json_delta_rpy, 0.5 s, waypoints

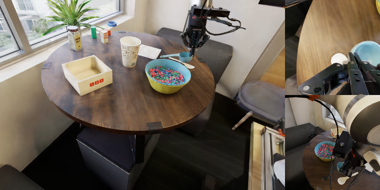R 537 -165 81, -23 29 -93, 83 56 -3, 4. Camera 424 510 392, 32 -66 -67, -85 -52 10

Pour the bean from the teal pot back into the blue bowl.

{"arm": {"position": {"x": 7.3, "y": 3.8, "z": -27.9}, "rotation": {"roll": 2.9, "pitch": 0.1, "yaw": 0.6}, "grip": 0.00}}
